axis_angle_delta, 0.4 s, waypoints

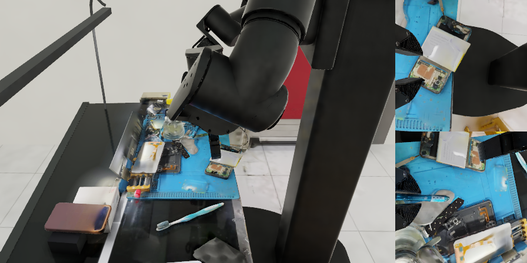R 192 -87 65, 9 48 -87, 98 -17 0, 13. L 129 69 74, -11 -12 -99, -15 98 -11, 34. Camera 117 812 611, 7 -84 -54, -100 -9 0

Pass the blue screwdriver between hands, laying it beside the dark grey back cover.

right position: -1.2 5.3 0.5; rotation: 0.06 -0.01 1.00 8.5; gripper: 0.0
left position: 2.4 -1.2 1.0; rotation: -0.20 0.28 0.94 35.6; gripper: 3.3
